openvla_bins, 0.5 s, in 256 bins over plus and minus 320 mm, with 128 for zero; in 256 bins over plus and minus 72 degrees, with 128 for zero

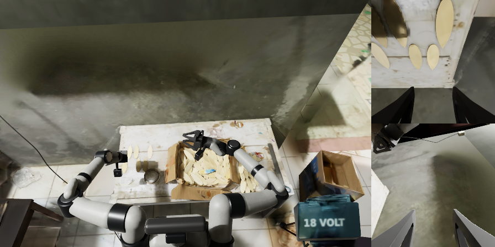R -4 75 1123, -97 -17 16, 1 -72 -69, 42. L -376 198 1321, 0 15 99, -100 6 -1, 44. Camera 1332, -2 -57 -82

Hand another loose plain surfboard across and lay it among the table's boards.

128 128 128 128 128 128 123 128 127 127 128 128 128 123
